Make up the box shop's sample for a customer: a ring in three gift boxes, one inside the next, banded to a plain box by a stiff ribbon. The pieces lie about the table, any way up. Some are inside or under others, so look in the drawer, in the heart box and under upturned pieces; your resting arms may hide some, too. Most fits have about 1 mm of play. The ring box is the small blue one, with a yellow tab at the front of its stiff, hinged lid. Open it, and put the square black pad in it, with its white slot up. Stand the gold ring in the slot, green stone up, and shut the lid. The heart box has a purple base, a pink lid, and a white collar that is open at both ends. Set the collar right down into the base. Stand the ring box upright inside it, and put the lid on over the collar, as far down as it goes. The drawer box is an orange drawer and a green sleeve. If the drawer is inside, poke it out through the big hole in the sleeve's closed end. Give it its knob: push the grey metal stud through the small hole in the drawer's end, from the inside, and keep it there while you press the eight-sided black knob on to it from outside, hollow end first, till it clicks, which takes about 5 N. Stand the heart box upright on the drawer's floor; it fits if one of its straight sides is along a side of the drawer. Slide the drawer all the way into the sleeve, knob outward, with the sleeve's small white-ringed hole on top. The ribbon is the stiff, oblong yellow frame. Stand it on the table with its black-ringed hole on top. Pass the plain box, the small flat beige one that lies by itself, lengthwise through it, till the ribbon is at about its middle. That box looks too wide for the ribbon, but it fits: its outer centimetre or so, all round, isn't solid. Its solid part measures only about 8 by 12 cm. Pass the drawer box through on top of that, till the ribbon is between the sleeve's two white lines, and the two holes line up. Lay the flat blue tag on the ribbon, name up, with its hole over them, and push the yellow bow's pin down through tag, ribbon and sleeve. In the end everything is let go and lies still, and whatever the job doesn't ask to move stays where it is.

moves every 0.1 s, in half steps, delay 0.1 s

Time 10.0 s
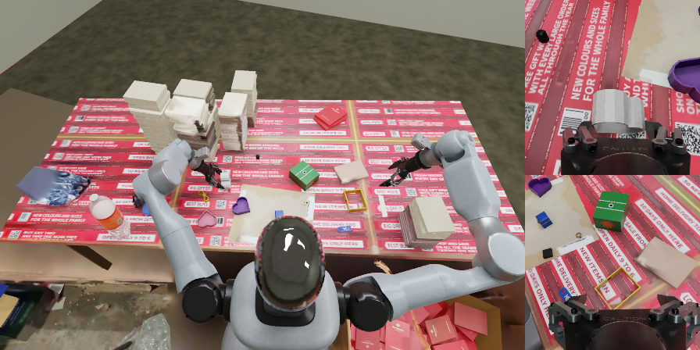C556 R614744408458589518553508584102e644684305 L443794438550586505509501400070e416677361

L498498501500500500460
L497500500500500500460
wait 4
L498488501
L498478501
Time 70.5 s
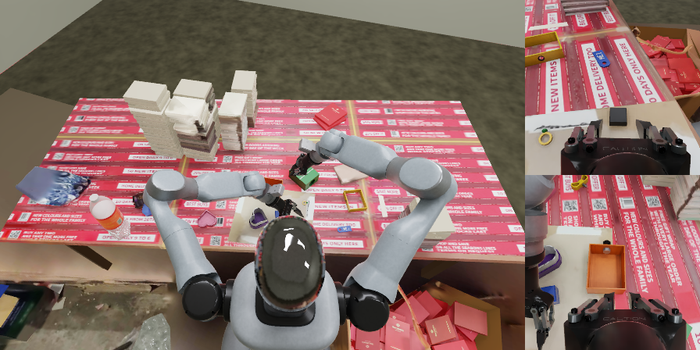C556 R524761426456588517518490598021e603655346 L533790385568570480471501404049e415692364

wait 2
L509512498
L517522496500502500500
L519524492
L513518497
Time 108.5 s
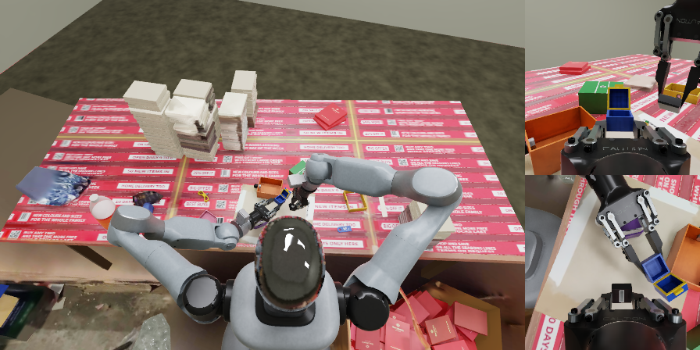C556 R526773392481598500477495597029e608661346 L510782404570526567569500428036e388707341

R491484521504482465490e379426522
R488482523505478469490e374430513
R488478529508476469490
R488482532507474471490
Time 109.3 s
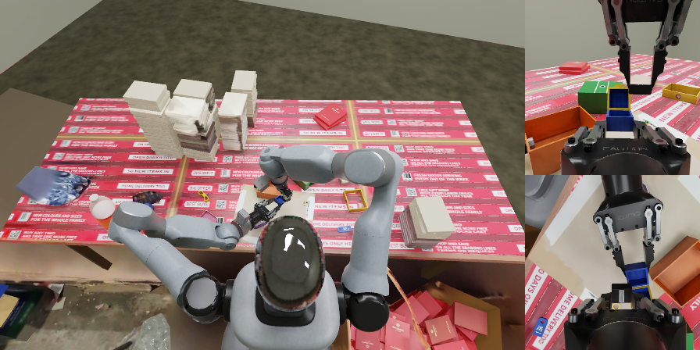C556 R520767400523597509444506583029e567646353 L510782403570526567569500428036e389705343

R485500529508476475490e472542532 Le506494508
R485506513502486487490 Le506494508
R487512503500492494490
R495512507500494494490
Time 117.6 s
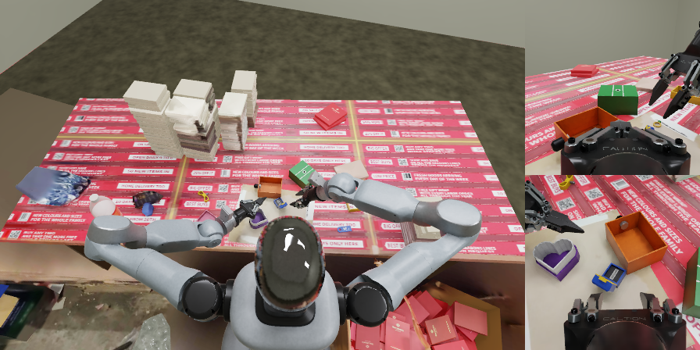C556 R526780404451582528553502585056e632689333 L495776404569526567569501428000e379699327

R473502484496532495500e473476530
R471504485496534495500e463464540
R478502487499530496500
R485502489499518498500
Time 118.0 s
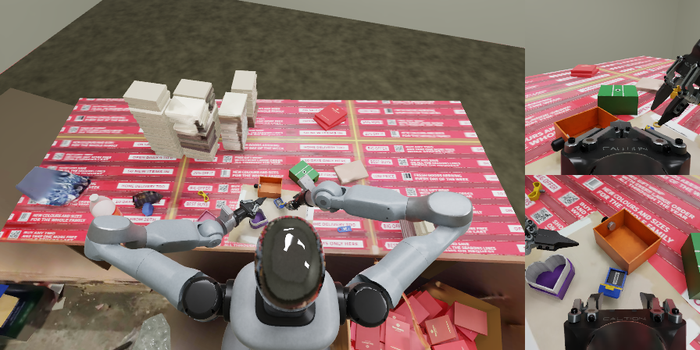C556 R522781402462584537573503568056e627685339 L495776404569526567569501428000e379699327

R487502490497514500500e473474523
R486504496499518498500e466468529
R489504496499518496500
R490506495497514497500
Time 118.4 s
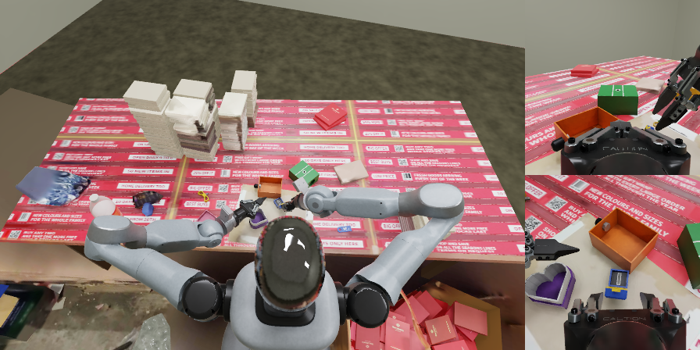C556 R519782400468585541582503558056e621682344 L495776404569526567569501428000e379699327

R489504496499512498500
R489506496499514498500
R490504495500508500500
R495500497
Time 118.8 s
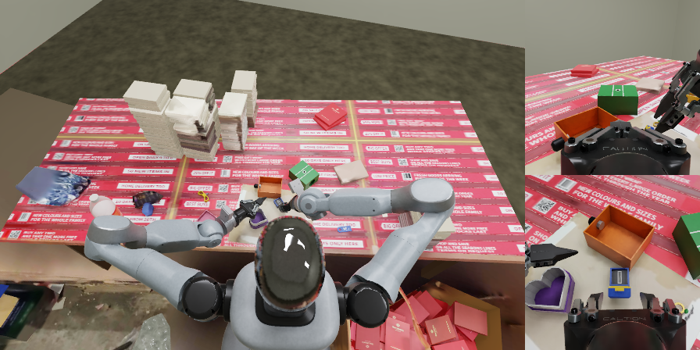C556 R517783400473586543587503549056e617681348 L495776404569526567569501428000e379699327

hold
hold
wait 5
R498514507
R498524513
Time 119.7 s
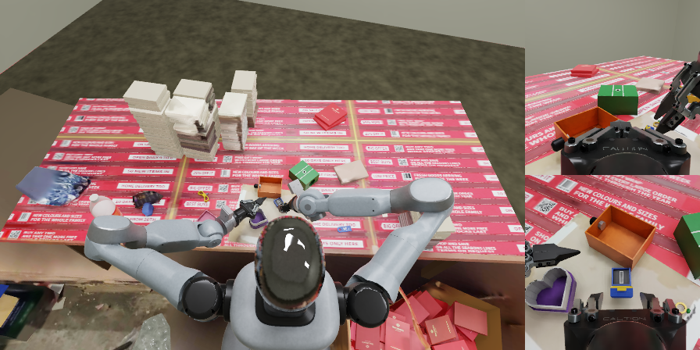C556 R517783400473586543587503549056e617681349 L495776404569526567569501428000e379699327

R498528513499502498500
R498522510
R497518508
R500512506
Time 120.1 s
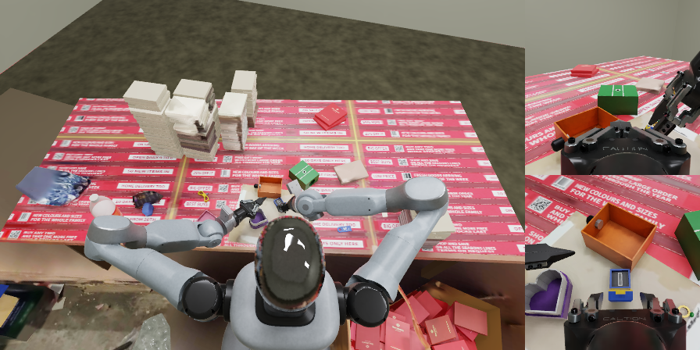C556 R516787402473586543587503549056e615684351 L495776404569526567569501428000e379699327

R498512504
R497514505
R495516507
R497514505
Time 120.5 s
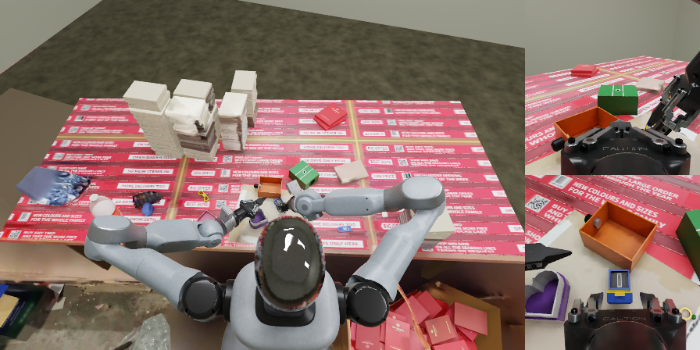C556 R516789403474586543587502548056e614685352 L495776404569526567569501428000e379699327

R498510504
R498506501
hold
hold
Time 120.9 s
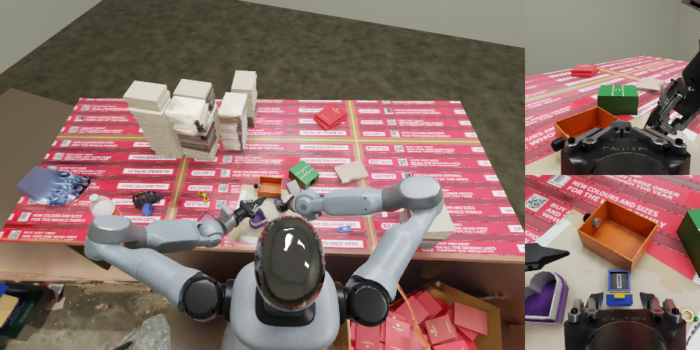C556 R515790404474586543587502548056e613685353 L495776404569526567569501428000e379699327

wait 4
R500500500499500498460
R500500500499500498460
R500498500500500500460
R501498502500500500465
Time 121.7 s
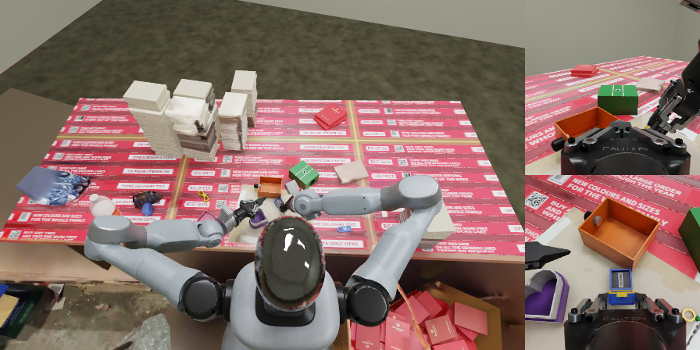C556 R515791403474587542587502549036e613685353 L495776404569526567569501428000e379699327

R501498502500500500465
R501498502500500500465
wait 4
R502492499 L502498499500506500540
R503486497 L506498498500510500540
R503462492 L508494501500520500540
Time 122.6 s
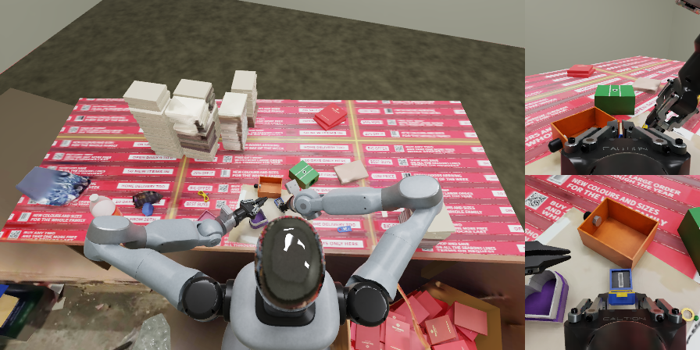C556 R516790403474587542587503548036e613684352 L496775404572526565567500426018e379698327

R505444488 L513492497500532500524
R505430490504494502490 L508488503501534502512
R505432490504488502490 L511490504501536502505
R507452496504478505490 L515488503501538502500
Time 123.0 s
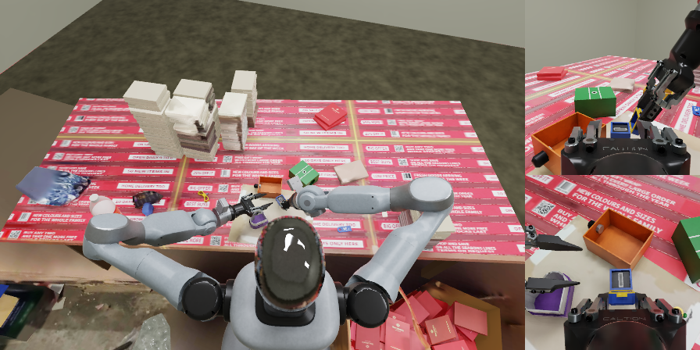C556 R517780401473587542586503551036e617680348 L499774402585527546548499412051e380696328

R507472502504468507490 L512488505504536502500
R514488504501466507490e532484457 L511488507503534500500
R515492508504466507490e521474463 L512490505501532502500
R518490511505466506490 L506494508501520502500
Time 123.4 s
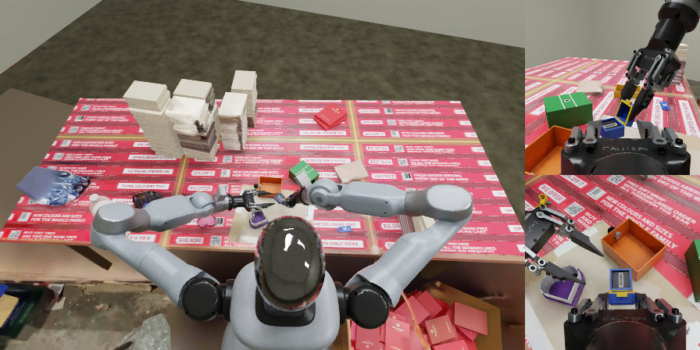C556 R518774401458584535571506570036e624678339 L502772402594527522523500403052e384694334

R519494507502466506490 L504496507501510502500
R516492510502466506490
R518494511504466507490e497472490 L504498502
R516492513504466507490e487466498
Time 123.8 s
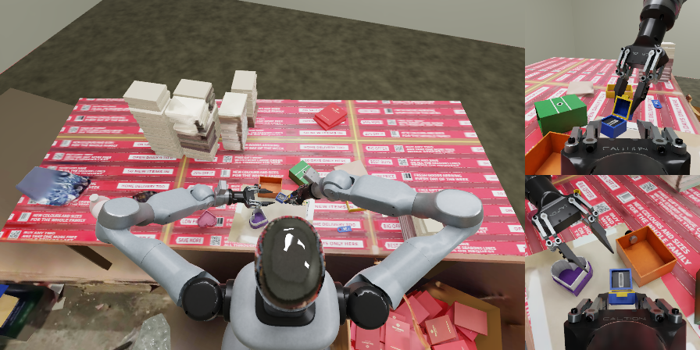C556 R520772401444580523546507588036e627676335 L502771403595528515516500401052e386693338

R520494512504464505490
R516492513505464506490
R515494511504464507490
R513496510502464506490
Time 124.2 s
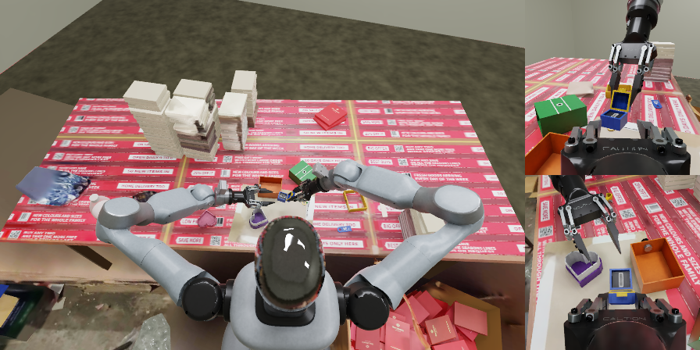C556 R523770402436577510523506597036e626673335 L503771403595528515516500401052e386693338

R516496513502466506490
R511500509503480503490
R511500509503480503490
R507496502502468506490
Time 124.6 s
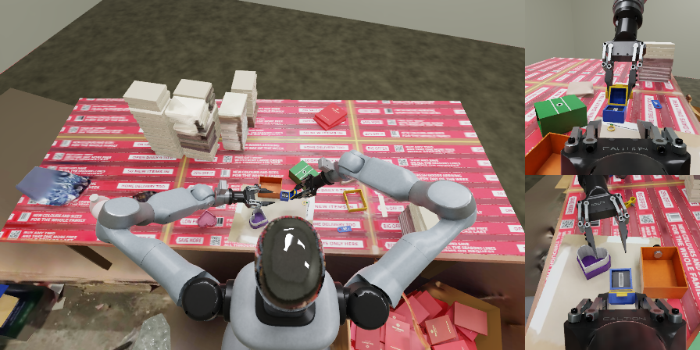C556 R526769403433574497502505600036e623674339 L503771403595528515516500401052e386693338

R509496511504474505490
R506498510503482503490
R501500504501492502490
R498502504
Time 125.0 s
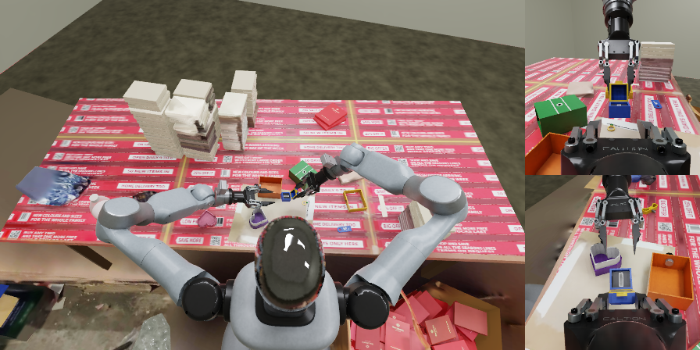C556 R527768404432572487485504599036e620675343 L503771403595528515516500401052e387693338

hold
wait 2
L510500502
L521502503
L534506506
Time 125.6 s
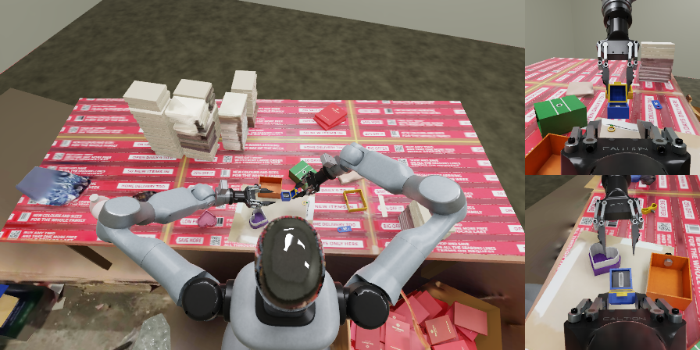C556 R527768404432572488485503599036e620675343 L504771403595528515515501401052e387693339

L535512504
L532512504
L518508503
L515506503
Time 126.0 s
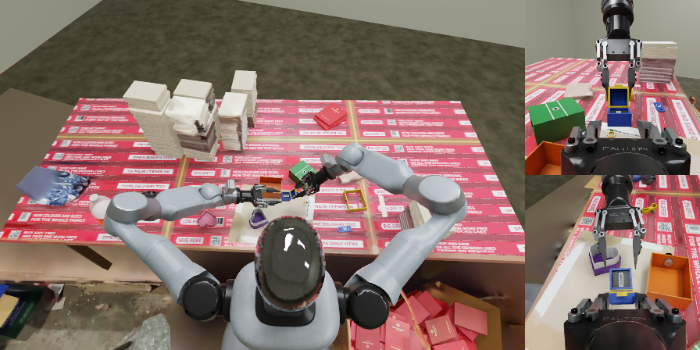C556 R527768404432572487485503599036e620675343 L511772404595528515515501401052e391694344

L515506503
L517508501
L514508501
L511506501
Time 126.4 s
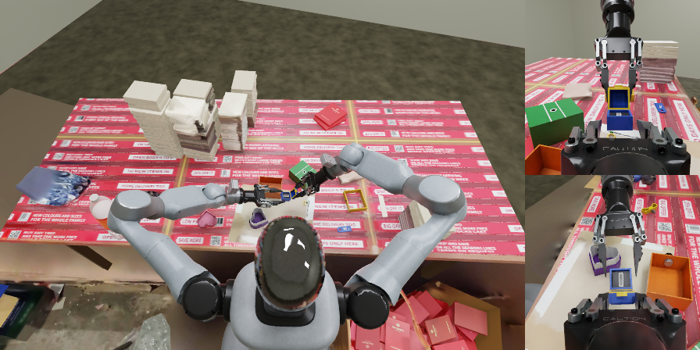C556 R527768404432572487485503599036e620675343 L514773405595528515515501401052e392695346

L511504501
L513506502
L508504501
L503502500
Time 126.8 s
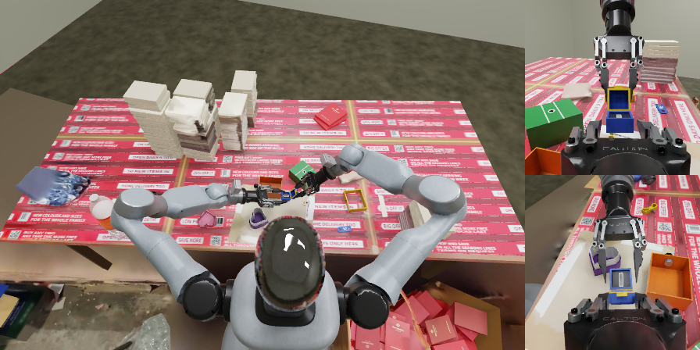C556 R527768404432572487485503599036e620675343 L516774405595528515515501401052e394695348

hold
hold
hold
L500502500500502500460
L500502500500502500460
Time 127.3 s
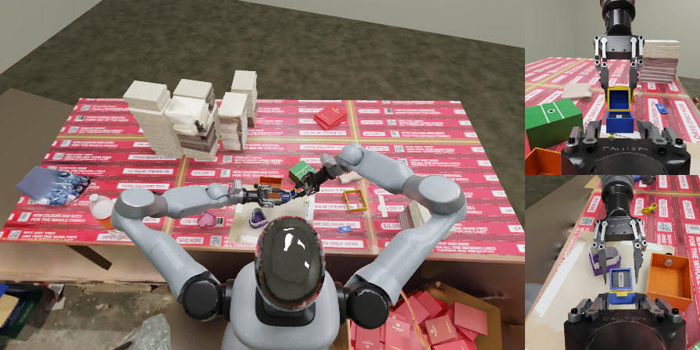C556 R527768404432572487485503599036e620675343 L516774405595528514515501401042e394695348

L500500500500500500460
L500500500500500500465
L500500500500500500465
L500500500500500500465
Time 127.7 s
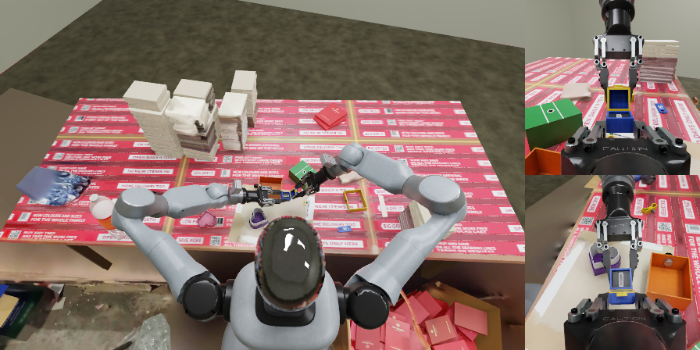C556 R527768404432572488485503599036e620675343 L516774405595528514515501401036e394695348

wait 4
R500500500500498500514
R500500500500498500512
R500500500500500500510
hold
hold
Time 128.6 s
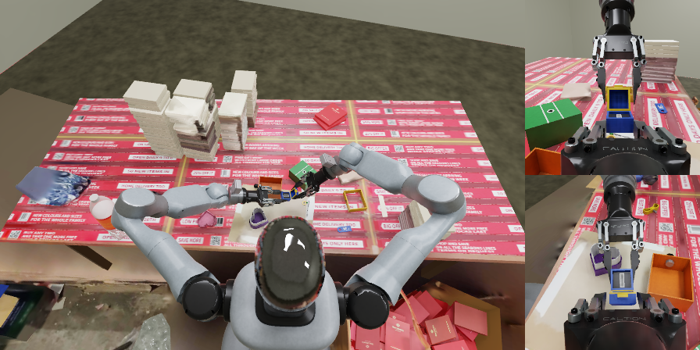C556 R527768404432572487484503599046e620675343 L516774405595528514515501401036e394695348

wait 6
R511490501
R521480503
R538476507
R552478511500502503500
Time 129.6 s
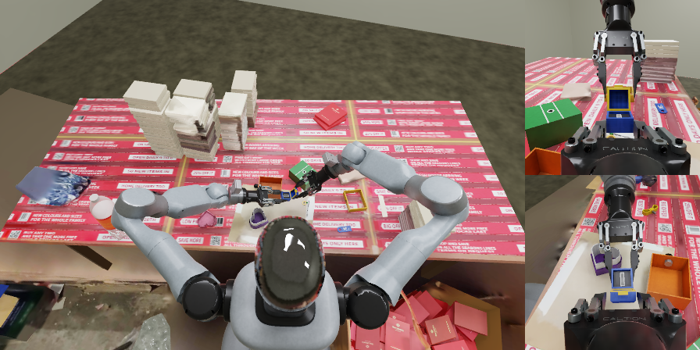C556 R530765404432572487485503599046e621675342 L516774405595528514515501401036e394695348

R551512517501504507500
R544548518501504510500
R532552507498502507500
R531554508498504507500
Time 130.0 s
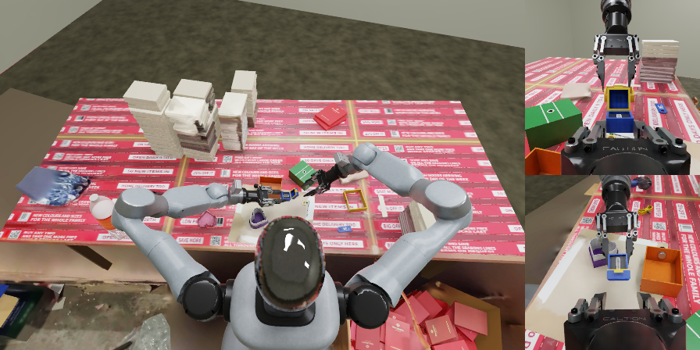C556 R538769407428568488486502599046e624679340 L516774405595528514515501401036e394695348

R528558511499504508500
R529566509498504507500
R526558509498504507500
R523550509499502508500
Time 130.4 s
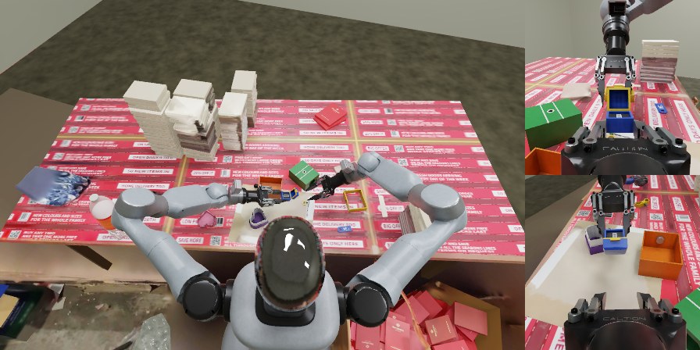C556 R543779408424564490488502599046e625686342 L516774405595528514515501401036e394695348

R519544507500502506500
R514536507
R508526506500502503500
R504516505
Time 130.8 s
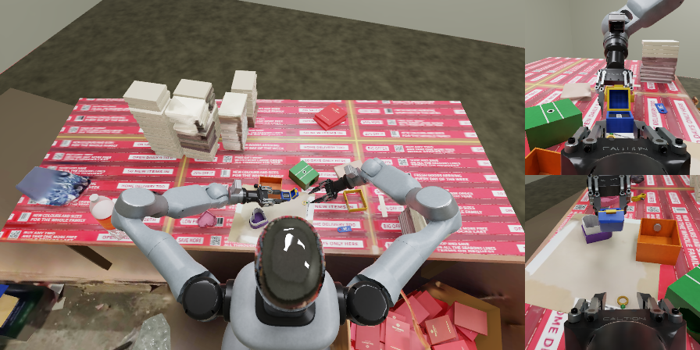C556 R547787410421561491489502599046e625692343 L516774405595528514515501401036e394695348

R505514503500500503500
R503512503
R504516502
R504514502500500503500
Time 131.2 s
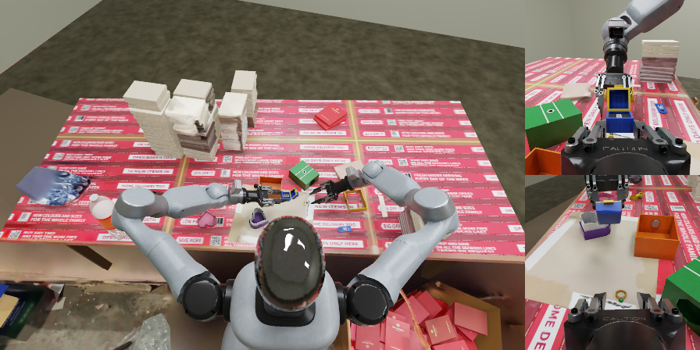C556 R548790410420560491490501599046e624694344 L516774405595528514515501401036e394695348

R504514502
R504516502
R500508500
hold
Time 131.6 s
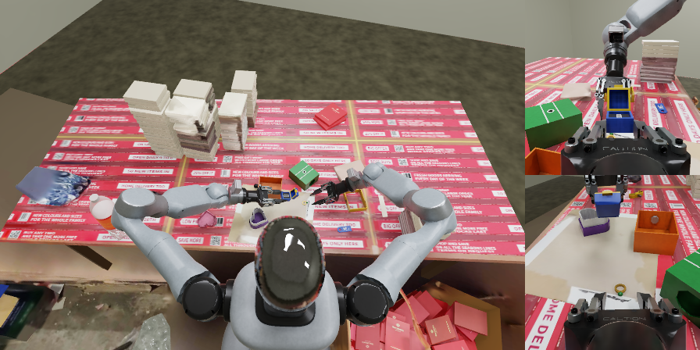C556 R549793411420559491490501600046e624696345 L516774405595528514515501401036e394695348

hold
hold
R486508499501500502494
R476514499501500502494
R474518494498498501495
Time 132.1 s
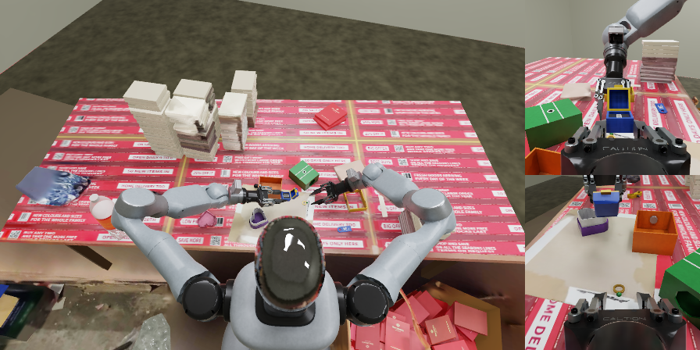C556 R548794411419558492491501600043e624697345 L516774405595528514515501401036e394695348

R478514495
R483512499
R490506501
R492506499
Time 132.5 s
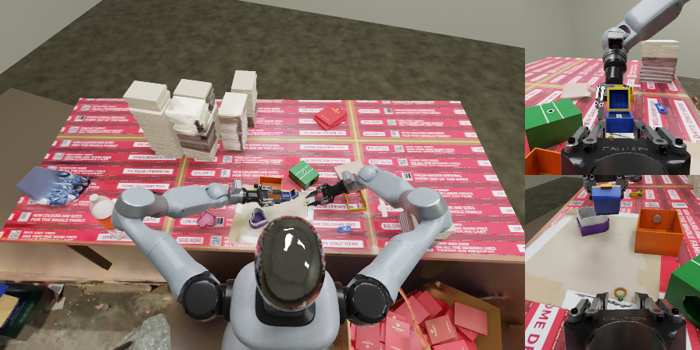C556 R544796410419558491490501599040e622698347 L516774405595528514515501401036e394695348

R489508499
R485510497
R485510497
R490506498
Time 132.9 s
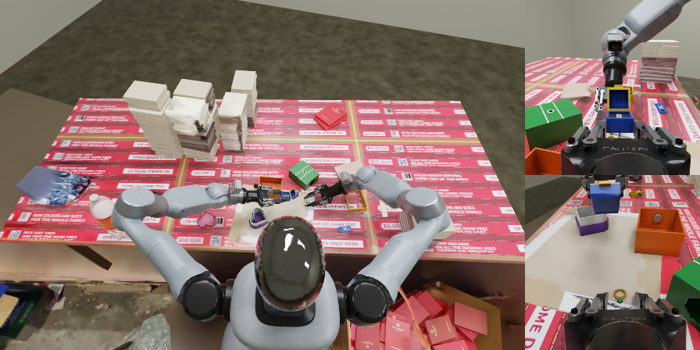C556 R542797410419558491490501600040e621698347 L516774405595528514515501401036e394695348

R496502498
hold
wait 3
R500502500500500500493
R500502500500500500493
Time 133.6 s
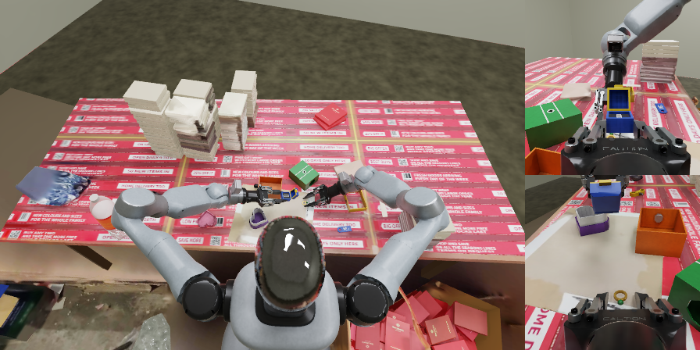C556 R542798410419558491490501599040e621699348 L516774405595528514515501401036e394695348

R500502500500500500486
R500502500500500500486
R502502499500500500486
R503500500500502500486
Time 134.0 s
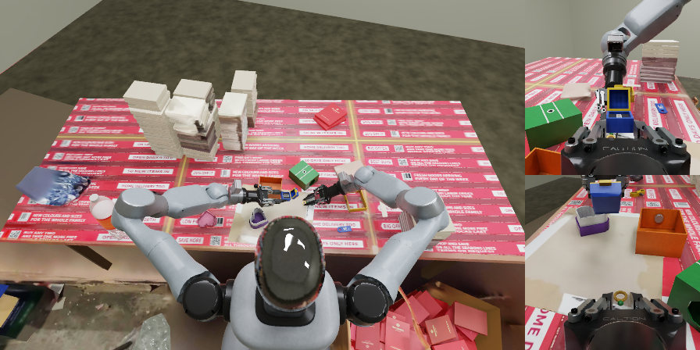C556 R541798410419558491490501599024e621699348 L516774405595528514515501401036e394695348

R503500500500502500487
R503500500499500498488
R503500500499500498493
R503500500500500500493
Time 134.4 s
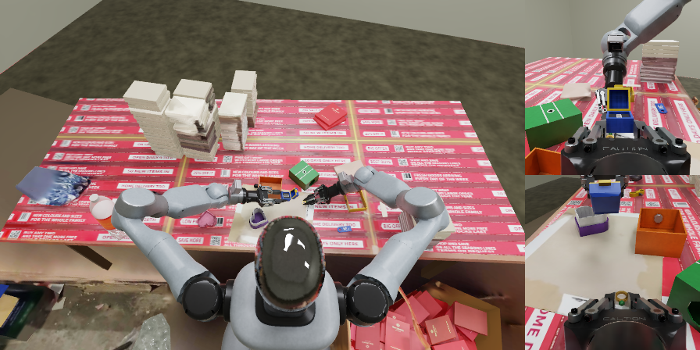C556 R541798410419558491490501600019e621699348 L516774405595528514515501401036e394695348

R503500500500500500493
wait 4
R502490499
R502478499
R503456497506496498490
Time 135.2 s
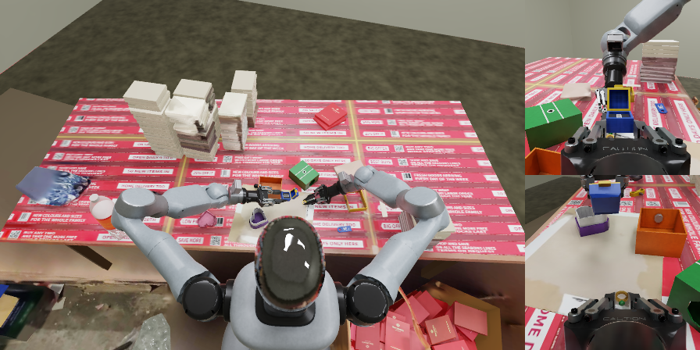C556 R541797410419558491490502599019e621698347 L516774405595528514515501401036e394695348

R503440495510494497490
R505440490518486493490
R510454484523480491490
R509460482527478488490
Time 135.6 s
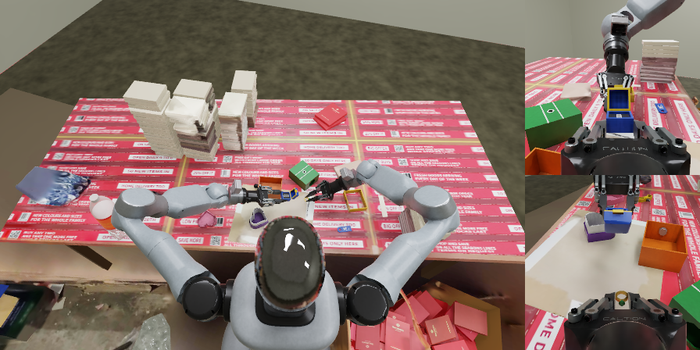C556 R543788409423563491482493598019e624691344 L516774405595528514515501401036e394695348

R507462481528476487490
R503462482529476488490
R501464483528476489490
R501468483527476488490
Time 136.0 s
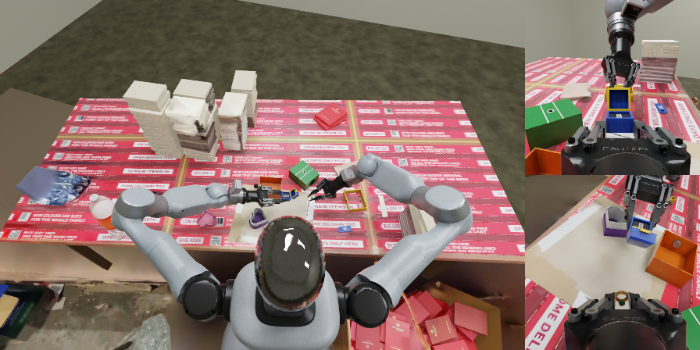C556 R545781406431572492465476591019e627683338 L516774405595528514515501401036e394695348

R498466486529476488490e518484469
R497466484528476489490e520488468
R494466487528476489490
R491468489529476488490
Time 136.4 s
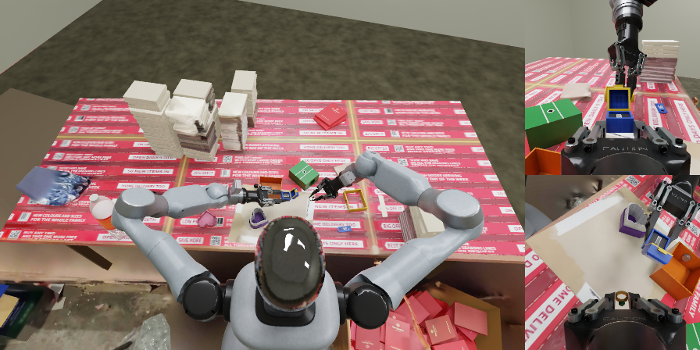C556 R547776403440580496447464577019e630679333 L516774405595528514515501401036e394695348

R491468489528476489490
R490470488528476489490
R489472491529476488490
R485472489527474488490
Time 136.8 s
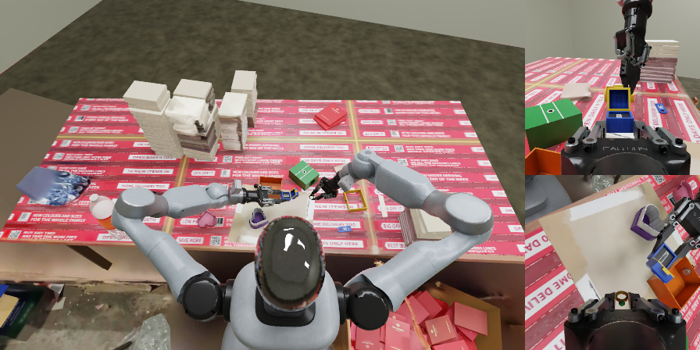C556 R546771402448586503431456558019e631676329 L516774405595528514515501401036e394695348

R484472490527474488490
R481470493528476487490e507496486
R478468493525476486490e502494490
R468468493524474485490
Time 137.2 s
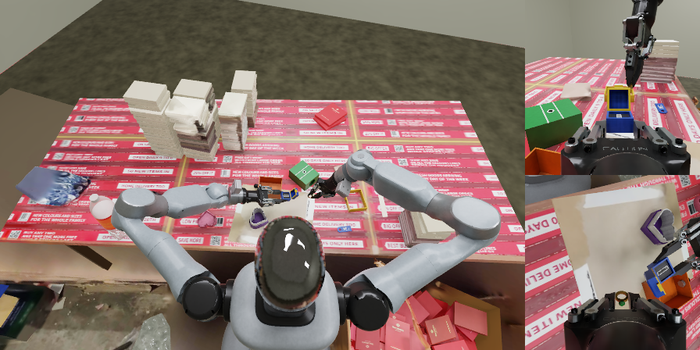C556 R544766402456589512418455536019e632673326 L516774405595528514515501401036e394695348

R465470499524474482490
R455472499523474481490
R454474502524474479490
R448478507524472479490
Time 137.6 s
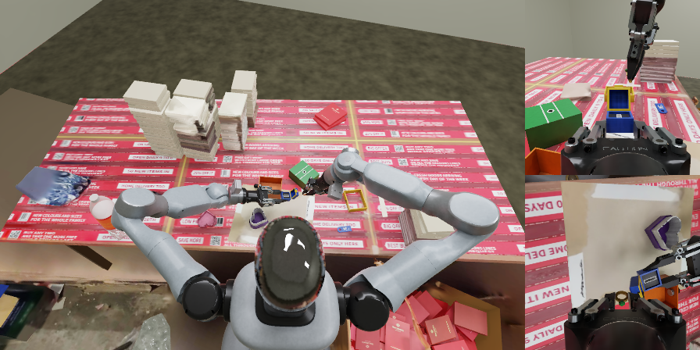C556 R536760403467592522407464511019e627668330 L516774405595528514515501401036e394695348

R445482510523474481490
R444492511520476483490
R447500508517480486490
R464504504511488491490
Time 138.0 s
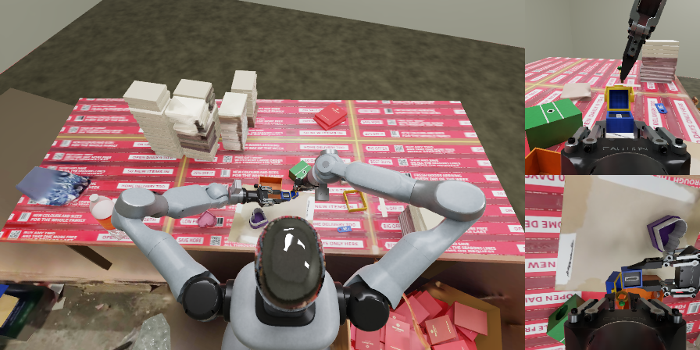C556 R527758405474592530403475493019e620663336 L516774405595528514515501401036e394695348

R477516498505492496490
R486522499
R486524496502498499490
R489520496
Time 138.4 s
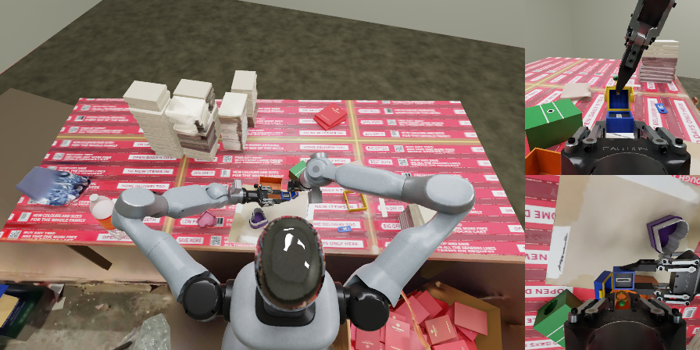C556 R523761406476591533403479487019e616662340 L516774405595528514515501401036e394695348

R490518495
R495514497
R495512497
R495514497
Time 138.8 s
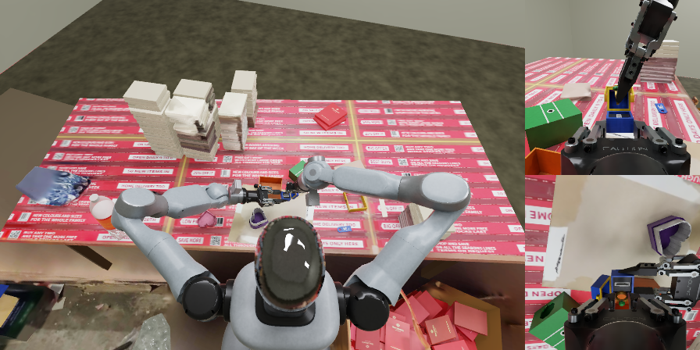C556 R522764406476591533403479487019e615663342 L516774405595528514515501401036e394695348

R495516497
R497512497
R499506496
hold
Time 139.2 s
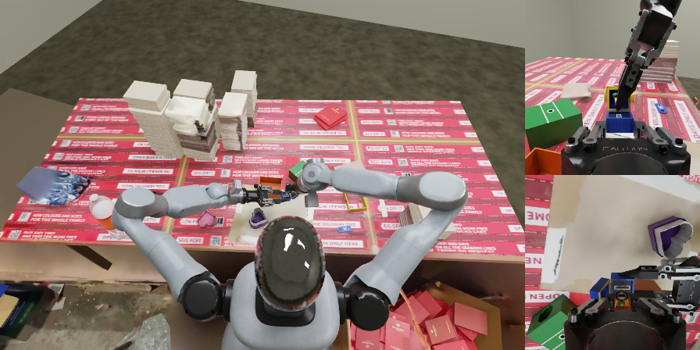C556 R521766406476591533403479487019e614664343 L516774405595528514515501401036e394695348

hold
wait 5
R497504497500498500490
R496510495
R498508494
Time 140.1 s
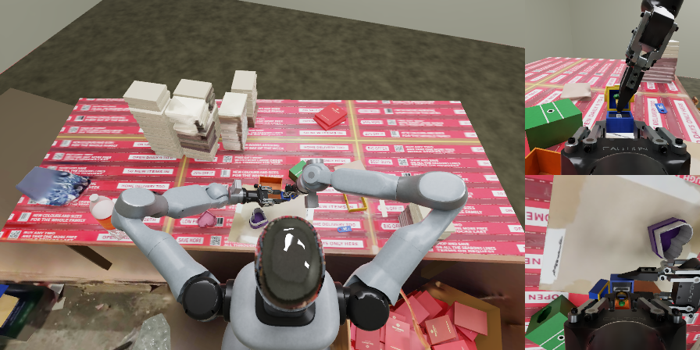C556 R521766405476591533403479486019e614664343 L516774405595528514515501401036e394695348

R497506497
R497506500
R497506500
R498504501
